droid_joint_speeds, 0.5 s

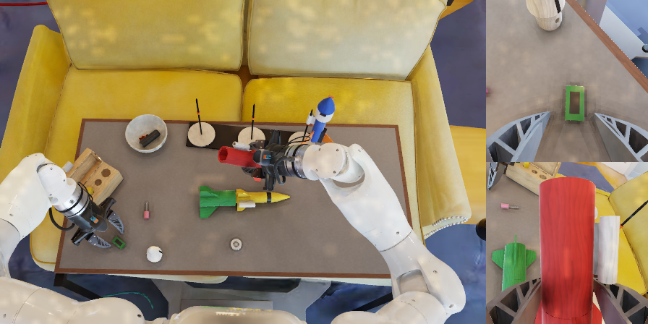R joints -55 -48 51 -104 4 28 56, 468 -5 398, 30 69 -66, 94 -8 34, 42. L joints 26 -18 5 -74 -14 -41 -71, 290 356 229, -25 -42 -87, -83 55 -2, 42. Camera -14 3 1459, 41 0 -91, 5 -100 2

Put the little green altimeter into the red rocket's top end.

[0.00, 0.00, 0.00, 0.00, 0.00, 0.00, 0.00, 1.00, 0.02, -0.02, 0.01, 0.03, 0.00, -0.01, 0.01, 1.00]
